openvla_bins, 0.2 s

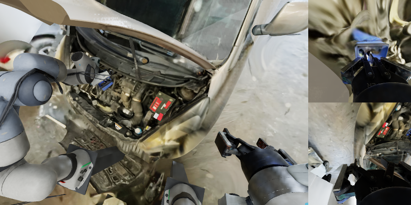R 239 92 388, 23 -28 93, -95 -27 15, 88. L -393 -184 1119, 11 22 97, -82 57 -4, 18. Camera 1631, -13 -21 -97

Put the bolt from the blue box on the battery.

128 128 128 128 128 128 254 128 128 128 128 128 128 51
